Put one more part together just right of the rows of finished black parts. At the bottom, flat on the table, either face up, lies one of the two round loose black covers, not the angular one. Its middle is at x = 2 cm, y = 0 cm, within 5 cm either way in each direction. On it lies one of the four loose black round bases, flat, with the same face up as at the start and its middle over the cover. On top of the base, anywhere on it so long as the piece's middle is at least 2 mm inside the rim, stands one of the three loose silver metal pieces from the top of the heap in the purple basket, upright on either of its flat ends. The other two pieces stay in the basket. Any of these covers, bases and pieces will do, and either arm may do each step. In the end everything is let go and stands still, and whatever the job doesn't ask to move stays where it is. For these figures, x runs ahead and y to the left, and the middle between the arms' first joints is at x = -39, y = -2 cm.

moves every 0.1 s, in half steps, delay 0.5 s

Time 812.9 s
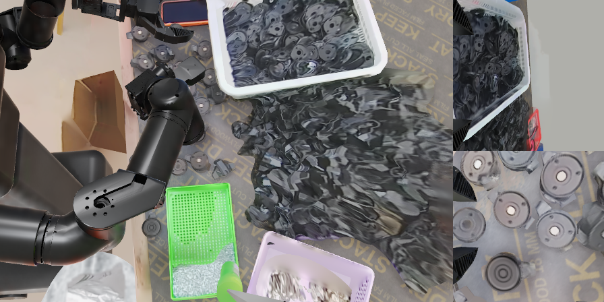C569 R464769363501600500569500427056e451687290 L488717410596526495494500400095e368748412

R499502498500500500491
R499488498
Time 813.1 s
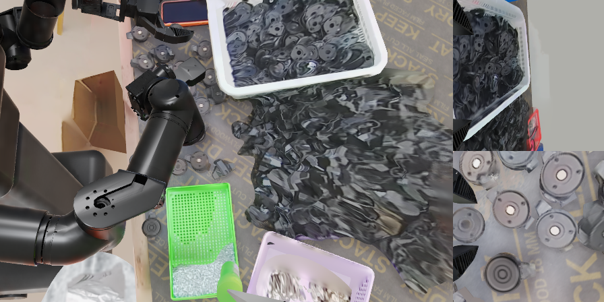C569 R464769363500600500568500427041e451687290 L488717410596526495494500400095e368748412

R499474498
R504464499
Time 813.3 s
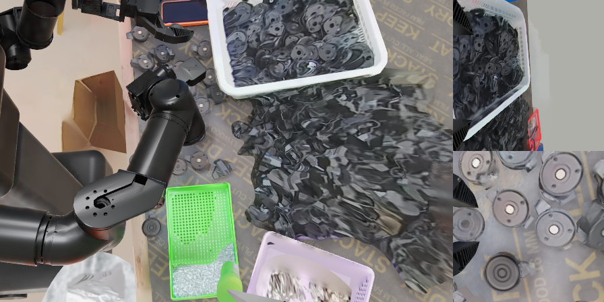C569 R464769363500600500568500427041e451687290 L488717410596526495494500400095e368748412

R506464500
R506478500
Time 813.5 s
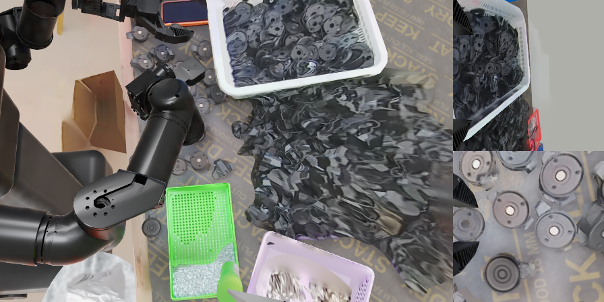C569 R464769363500600500568500427041e451687290 L488717410596526495494500400095e368748412

R506490500
R504494499
